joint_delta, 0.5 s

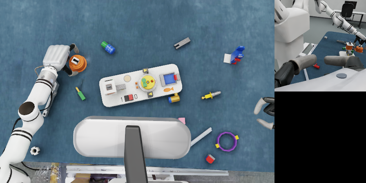R joints 30 -64 -35 -59 -100 109 83, 258 -306 289, -26 96 -10, 96 27 6, 13, tips 0 97 119, -16 110 148, -14 79 81, -30 80 71, -46 83 61. L joints -19 -106 -66 -57 29 -3 89, 479 284 32, 1 -58 -82, 100 2 0, 72, tips 3 75 139, 18 141 150, 18 80 82, 34 81 71, 54 79 71. Camera 199 41 1120, 15 0 -99, 1 -100 0

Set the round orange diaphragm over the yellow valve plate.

R500500500500500500500504t500500500i500500500l500500500 L500496496502501500501442t499505496i501492500
